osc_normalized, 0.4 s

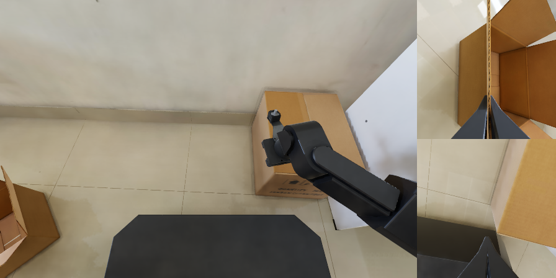R 446 -164 362, 17 4 -99, 21 -98 0, 0. L 108 687 236, 12 76 -64, 56 48 68, 3. Base. Camera 219 26 863, 50 0 -87, 0 -100 0

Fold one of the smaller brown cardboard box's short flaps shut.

[-0.017, 0.055, -0.007, 0.012, -0.018, 0.005, 1.00, 0.268, -0.153, 0.027, 0.007, -0.037, -0.265, 1.00, 0.000, 0.000, 0.000]
